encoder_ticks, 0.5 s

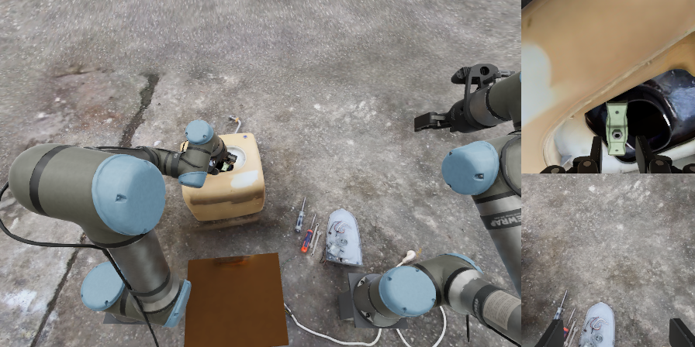R joints -74 -54 -112 -79 83 15, 367 -455 706, 46 -2 -89, -1 -100 1, 88. L joints -101 -105 -127 -18 86 188, 494 138 343, 29 -11 -95, 33 94 -1, 32. Camera -109 -5 1257, 51 0 -86, 2 -100 1
1209,1433,776,1146,2991,2213,88,900,849,602,1840,3028,4183,32

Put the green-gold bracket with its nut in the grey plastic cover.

1209,1433,776,1146,2991,2213,88,900,830,598,1862,3029,4183,33
